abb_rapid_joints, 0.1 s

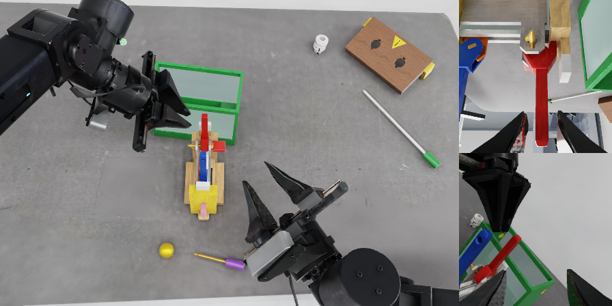R joints 73 50 18 34 44 -43, 205 -71 233, 87 48 -2, 39 -67 63, 38. L joints -23 104 94 -58 40 -120, 332 35 189, -1 -69 -72, 100 -3 1, 20. Camera 1 4 704, 46 -7 -89, -4 -100 5
T_ROB_R: MoveAbsJ [73.2,49.8,17.8,34.4,43.9,-42.5], vmax, fine, tool0;
T_ROB_R: g_MoveTo 38.4;
T_ROB_L: MoveAbsJ [-22.9,104.0,94.1,-58.3,39.7,-119.5], vmax, fine, tool0;
T_ROB_L: g_MoveTo 19.8;

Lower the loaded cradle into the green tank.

T_ROB_R: MoveAbsJ [80.5,62.0,26.0,27.7,62.0,-20.2], vmax, fine, tool0;
T_ROB_R: g_MoveTo 38.8;
